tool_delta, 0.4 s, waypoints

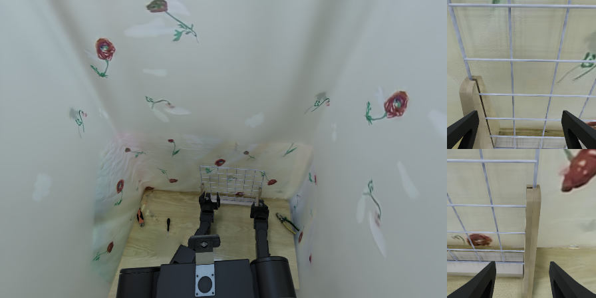R 198 1181 596, 7 36 93, 100 0 -8, 49. L -89 1148 647, 8 16 98, 100 -1 -8, 76. Camera 1347, -1 75 66, 100 1 0

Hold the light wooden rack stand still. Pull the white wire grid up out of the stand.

R495507507498499500501 L501516510498502500501
